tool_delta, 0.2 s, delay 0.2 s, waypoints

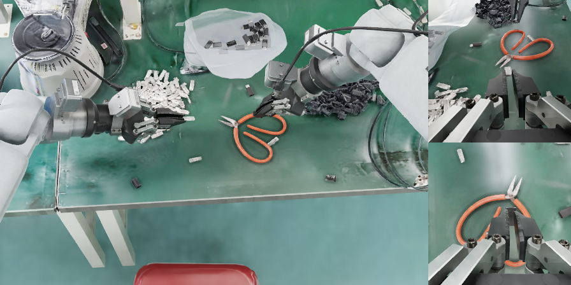R 85 1004 571, -56 83 4, 9 1 100, 10. L -63 1000 556, 87 44 24, 26 1 -97, 6. Camera 1068, 0 89 45, 100 0 0

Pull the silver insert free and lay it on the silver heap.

R480520479496497507490 L491489492509501496494
